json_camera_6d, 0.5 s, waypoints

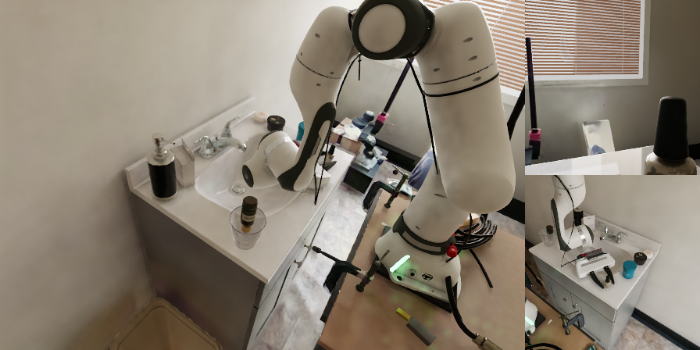R 230 -58 991, 81 -19 56, 54 61 -58, 51. Camera 642, 13 -74 -66
{"arm": {"position": [0.230, -0.058, 0.991], "rotation": [0.230, -0.771, -0.593, 0.539, 0.609, -0.582], "gripper": 0.051}}

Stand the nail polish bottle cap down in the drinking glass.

{"arm": {"position": [0.232, -0.058, 0.991], "rotation": [0.241, -0.771, -0.590, 0.548, 0.610, -0.573], "gripper": 0.050}}
